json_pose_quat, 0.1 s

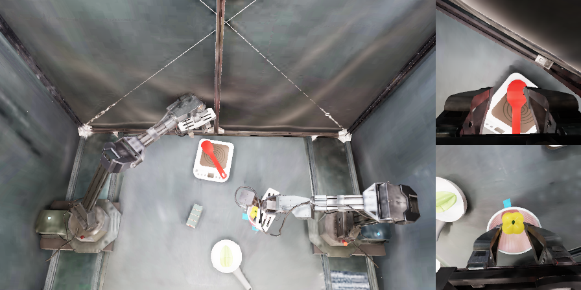R 46 -168 90, 8 19 -98, 92 -38 0, 42. L 371 78 114, 2 1 -100, 49 -87 1, 43. Camera -208 12 1233, 43 -2 -90, 2 -100 2
{"right": {"position": [0.046, -0.168, 0.090], "rotation": [0.057, -0.828, -0.552, -0.087], "gripper": 0.042}, "left": {"position": [0.371, 0.078, 0.114], "rotation": [0.000, 0.968, 0.251, 0.012], "gripper": 0.043}}

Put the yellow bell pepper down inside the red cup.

{"right": {"rotation": [0.057, -0.827, -0.552, -0.087], "gripper": 0.057}, "left": {"position": [0.371, 0.078, 0.113], "gripper": 0.044}}
